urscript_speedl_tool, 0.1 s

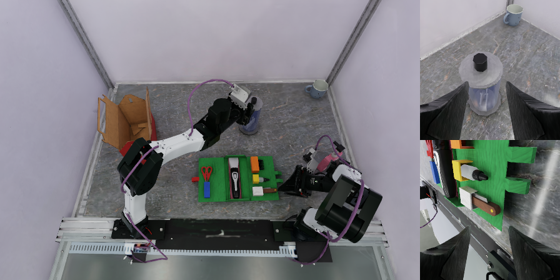R 254 906 293, -74 59 32, 62 79 -1, 49. L 120 747 574, 68 13 72, 73 1 -69, 48. Camera 970, -3 87 50, 100 4 0

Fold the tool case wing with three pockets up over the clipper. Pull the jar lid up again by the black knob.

speedl(in_tool([-0.023, 0.002, 0.076, 0.00, -0.05, -0.03]), a=5) # right
rq_move(107) # right
speedl(in_tool([-0.029, -0.006, 0.096, 0.04, 0.01, -0.02]), a=5) # left
rq_move(112) # left
